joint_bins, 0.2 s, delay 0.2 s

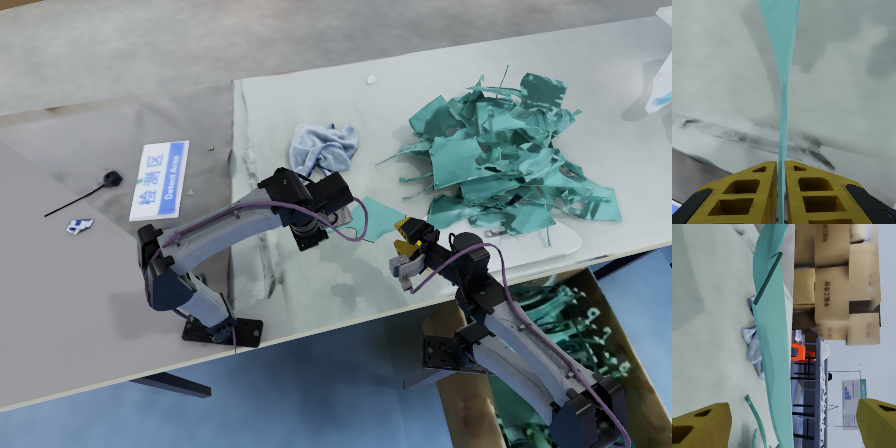R joints 31 41 20 5 -20 -91, 222 -112 215, 61 76 -25, 21 15 97, 62. L joints -55 86 88 -81 -15 8, 200 101 235, 31 0 -95, -83 -48 -27, 4. Camera -191 12 961, 50 3 -87, 9 -100 1

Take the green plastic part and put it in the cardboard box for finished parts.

131 143 129 142 131 123 166 128 128 128 128 128 128 0
